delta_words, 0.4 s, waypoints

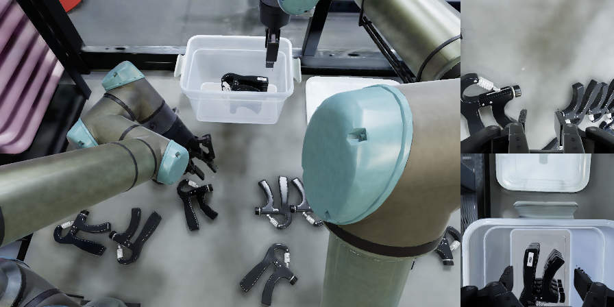R 96 562 611, 0 100 0, -7 0 -100, 74. L -77 666 309, 51 81 -29, 86 -44 27, 35. Camera 765, -2 88 48, 100 2 0

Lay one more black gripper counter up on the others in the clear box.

R right 0 tipaway 0 close 1 L left 6 down 26 near 52 tipnear 18 ccw 21 tipleft 10 close 1
